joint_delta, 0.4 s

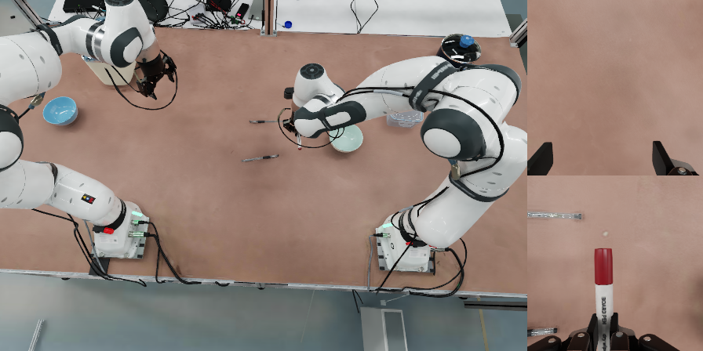R joints 45 15 2 -130 1 145 40, 362 -131 95, 0 0 -100, 12 -99 0, 15. L joints -22 -15 0 -138 0 123 -78, 421 366 258, 0 0 -100, 84 -54 0, 89. Camera -249 -24 1133, 38 2 -93, 5 -100 0

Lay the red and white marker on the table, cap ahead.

R710535507483493556765486
